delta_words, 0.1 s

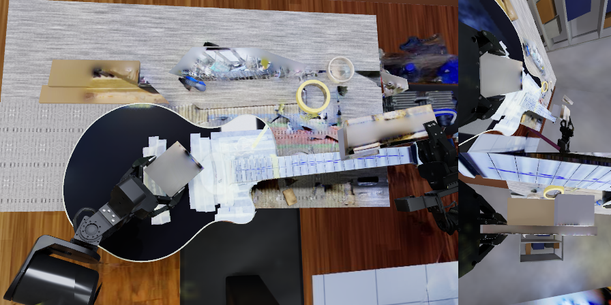R 524 672 150, -29 1 96, 0 -100 1, 18. L -70 720 44, 62 53 58, 68 0 -73, 88. Camera 869, 9 99 13, 100 -9 0

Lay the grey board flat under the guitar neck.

R right 0 close 18 L right 31 down 1 near 5 cw 5 close 13
